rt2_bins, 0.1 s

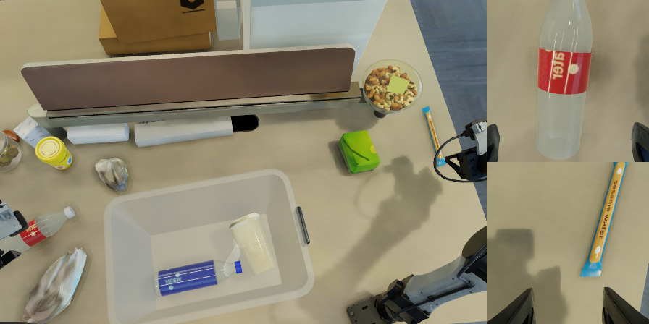R 269 -618 115, 57 1 -82, 1 -100 -1, 47. L 451 496 127, 26 -12 -96, -93 -31 -21, 91. Camera 112 30 951, 37 -14 -92, -35 -94 0

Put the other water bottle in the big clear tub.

0 128 128 128 128 128 128 129 129 128 125 128 129 126 22
